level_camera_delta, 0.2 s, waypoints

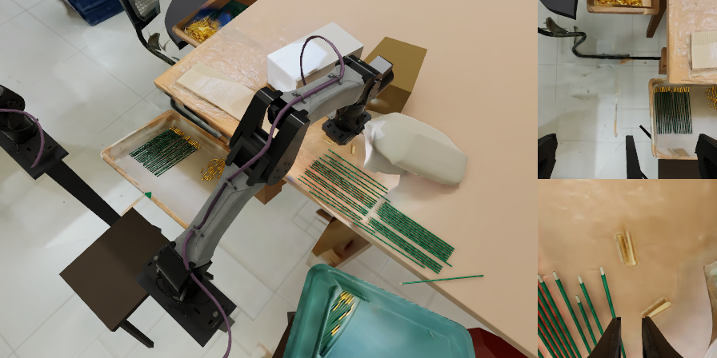R 184 731 488, 6 99 9, 75 -10 66, 13. L -490 468 758, 32 88 36, 77 -2 -63, 90. Camera 785, 0 89 46, 100 0 0

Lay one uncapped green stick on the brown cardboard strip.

R495518500491484502499
